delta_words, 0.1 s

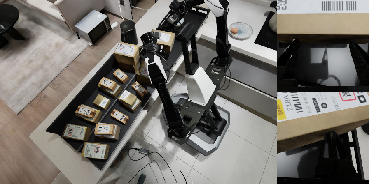R 120 767 851, -69 59 -42, -68 -33 65, 0. L 58 780 725, 28 67 69, 92 0 -38, 71. Camera 929, -10 90 42, 99 11 0

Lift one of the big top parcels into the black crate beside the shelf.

R right 5 down 48 away 9 tipnear 2 tipright 1 L right 13 down 37 away 25 tipaway 2 cw 1 tipright 1 close 1
